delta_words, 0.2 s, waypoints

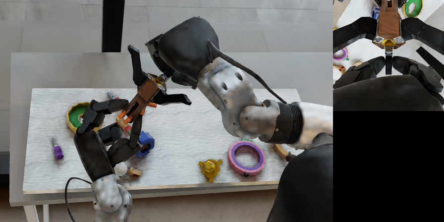R 82 522 502, -6 95 31, -77 -24 59, 10, tips -18 91 121, -16 109 113, -53 60 56. L 20 563 440, 65 -41 64, -76 -27 59, 23, tips 2 67 127, 1 97 130, 42 40 58. Camera 780, 11 78 62, 99 -14 0

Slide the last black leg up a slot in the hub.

R left 4 down 8 near 3 cw 1 tipleft 1 close 10t500500500i500500500 L right 0 tipaway 0 close 23t500500500i500501500
